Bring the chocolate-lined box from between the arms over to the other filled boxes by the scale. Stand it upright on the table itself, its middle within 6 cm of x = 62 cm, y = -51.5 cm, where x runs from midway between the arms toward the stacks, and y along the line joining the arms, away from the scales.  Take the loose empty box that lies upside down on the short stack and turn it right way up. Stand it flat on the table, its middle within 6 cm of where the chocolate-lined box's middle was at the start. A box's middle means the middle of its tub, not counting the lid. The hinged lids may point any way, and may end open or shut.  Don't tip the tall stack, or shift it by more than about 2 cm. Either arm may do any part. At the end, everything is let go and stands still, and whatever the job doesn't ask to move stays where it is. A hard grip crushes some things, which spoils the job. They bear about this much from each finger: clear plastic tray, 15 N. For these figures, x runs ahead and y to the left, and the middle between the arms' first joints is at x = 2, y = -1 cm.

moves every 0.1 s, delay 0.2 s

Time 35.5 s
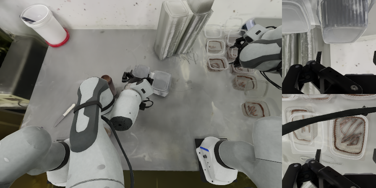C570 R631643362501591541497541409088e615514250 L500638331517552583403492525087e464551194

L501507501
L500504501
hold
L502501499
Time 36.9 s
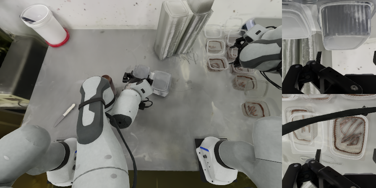C570 R631643362501591541497541409088e615514250 L500643334518553583404493526087e469555199

L503512510
L502510506
L502509503
L501506501
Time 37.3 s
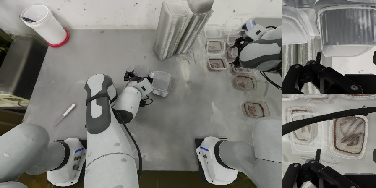C570 R631643362501591541497541409088e615514250 L501648338519553583404493526087e472558202

L500505500
hold
hold
L500499501501500499495
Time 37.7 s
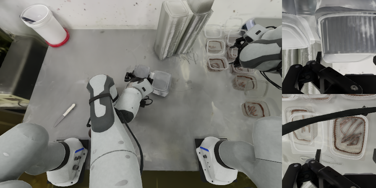C570 R631643362501591541497541409088e615514250 L501650337519553582404492527087e474560203

L500499501501500499495
hold
hold
hold
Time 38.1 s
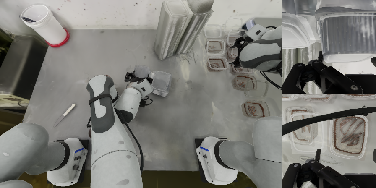C570 R631643362501591541497541409088e615514250 L501650338519552583404493526082e474561203

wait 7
L500501500
L500503500
L500505500
L500507500
L500507500
L500508500
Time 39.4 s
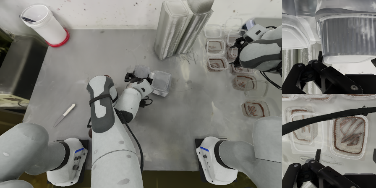C570 R631643362501591541497541409088e615514250 L501651338519552583404493527082e474562203

L499509500
L499510500
L499510500
L499509500
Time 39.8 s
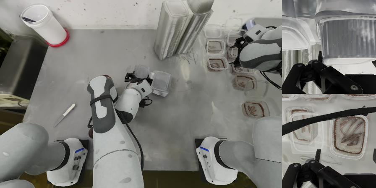C570 R631643362501591541497541409088e615514250 L501651338520552583404494527083e475563203

L499508500
L499507499
L499507499
L499507499
L499507499
L499507499
L499507499
L499507499
L499507499
L499507499
L499507499
L499504499
L499501500
L499498499
L499496499
L500493498
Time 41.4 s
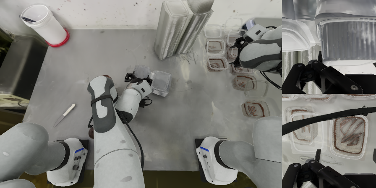C570 R631643362501591541497541409088e615514250 L501652338519552583404494527083e475563203

L500491498
L500490497
L499489498
L499486498
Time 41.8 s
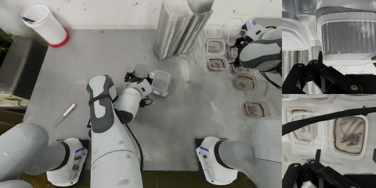C570 R631643362501591541497541409088e615514250 L501649337519552583404493526083e473560202

L500484497
L500482496
L500480496
L500475497
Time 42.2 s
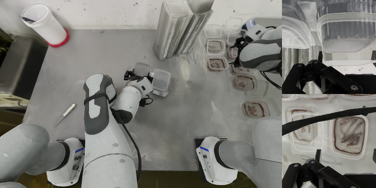C570 R631643362501591541497541409088e615514250 L501643337519552583404494527083e470554201

L501472497
L501475496
L500481496
L499490498
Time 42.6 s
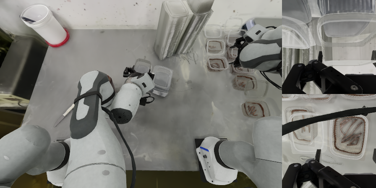C570 R631643362501591541497541409088e615514250 L502632335519552583404493527083e464547198

L499497499
hold
hold
hold
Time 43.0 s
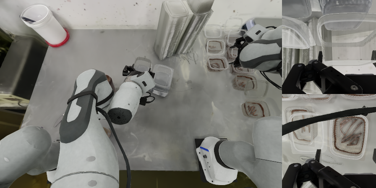C570 R631643362501591541497541409088e615514250 L501630335519553583404493526083e461545197

hold
hold
hold
L504498488501496500500
L506497476502493500500
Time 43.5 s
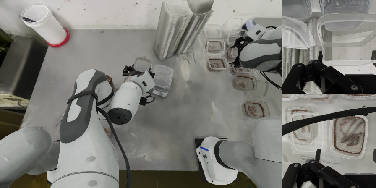C570 R631643362501591541497541409088e615514250 L501630335519552583404493526083e460547192

L509495463504490501500
L507495462504490501500
L505496471504491501500
L506497473503491500500
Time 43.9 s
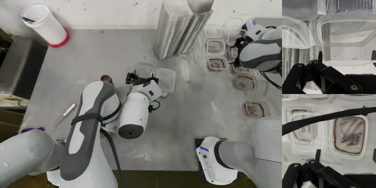C570 R631643362501591541497541409088e615514250 L505629322509549587401492515083e454553180

L507497471503490500500
L508497464503490500500
L507496463503490500500
L507496466504490500500
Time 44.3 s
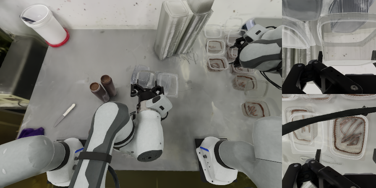C570 R631643362501591541497541409088e615514250 L508627308496544590400492500083e444565165

L508497468503490501500
L508498467503490501500
L508499465503490500500
L508498466503490500500
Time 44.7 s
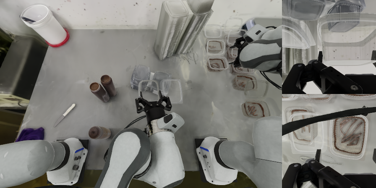C570 R631643362501591541497541409088e615514250 L511626296485540591401492487083e437573158

L507498466503490501500
L508498466503490501500
L505499479502493501500
L503501487501496501500
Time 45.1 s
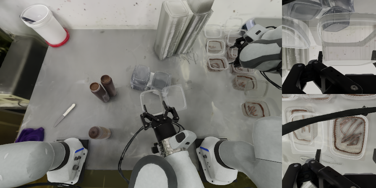C570 R631643362501591541497541409088e615514250 L515624280472535589404493472083e435578156

L501501493500496500500
L502501492497501509500
L502501494494506518500
L499503501488511530500
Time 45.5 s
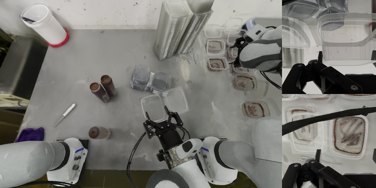C570 R631643362501591541497541409088e615514250 L516624277468533589405484472083e436577157

L499502501485514538500
L500501500483516543500
L500501500482518547500
L500502500482518548500
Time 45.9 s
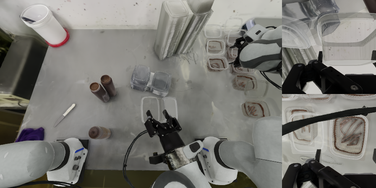C570 R631643362501591541497541409088e615514250 L515624277468533589423437496083e437568160

L500502501482518548500
L500502500482518548500
L500501499482517548500
L499501499483517546500
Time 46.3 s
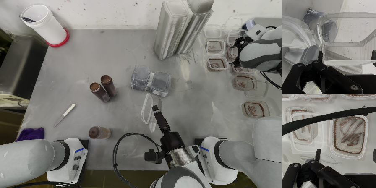C570 R631643362501591541497541409088e615514250 L515624277469533589498406534083e439552169

L500501499483517545500
L500502499486514538500
L499501499489511531500
L498511488492505523500
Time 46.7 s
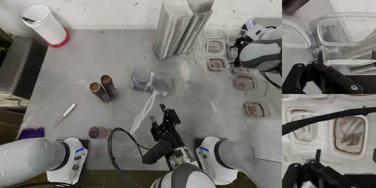C570 R631643362501591541497541409088e615514250 L515624277469534589554429546083e440544176

L494520476494500517500
L496519475496499512500
L496519477496499511500
L494521476494498514500
